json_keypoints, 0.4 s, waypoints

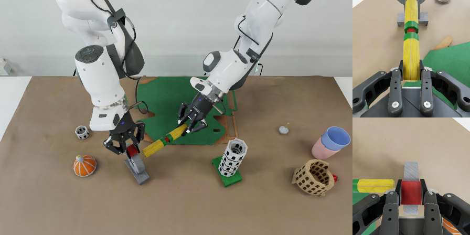R 690 -152 189, 28 20 -94, 59 -81 0, 31. L 559 15 110, 42 -57 -71, -81 -59 0, 31. Camera 1045 -31 878, -58 3 -81, 2 100 2
{"right": {"points": [656.9, -175.8, 301.4, 675.1, -131.2, 188.6, 705.2, -172.1, 188.7]}, "left": {"points": [508.8, 83.0, 194.6, 538.4, -0.3, 109.6, 579.6, 29.7, 109.8]}}

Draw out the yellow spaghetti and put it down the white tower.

{"right": {"points": [648.6, -181.7, 293.2, 676.3, -148.4, 180.8, 688.2, -164.7, 180.7]}, "left": {"points": [510.6, 87.8, 209.1, 551.5, 13.0, 124.1, 566.9, 25.7, 122.6]}}
